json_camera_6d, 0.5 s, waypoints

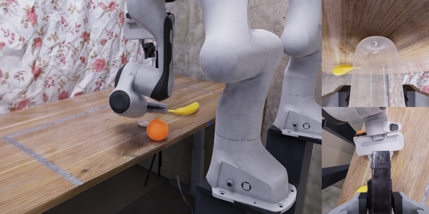R -41 -226 1149, 6 95 30, -93 -5 35, 29. L -63 5 1175, 22 8 97, -97 -7 22, 63. Camera 436, 0 -95 -31
{"right": {"position": [-0.041, -0.226, 1.149], "rotation": [-0.349, 0.299, -0.888, -0.935, -0.046, 0.352], "gripper": 0.029}, "left": {"position": [-0.063, 0.005, 1.175], "rotation": [-0.087, 0.994, -0.060, -0.972, -0.072, 0.222], "gripper": 0.063}}

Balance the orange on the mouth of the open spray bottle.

{"right": {"position": [0.025, -0.206, 1.298], "rotation": [-0.229, 0.329, -0.916, -0.930, 0.203, 0.306], "gripper": 0.019}, "left": {"position": [-0.066, 0.005, 1.163], "rotation": [-0.088, 0.994, -0.060, -0.973, -0.072, 0.221], "gripper": 0.078}}
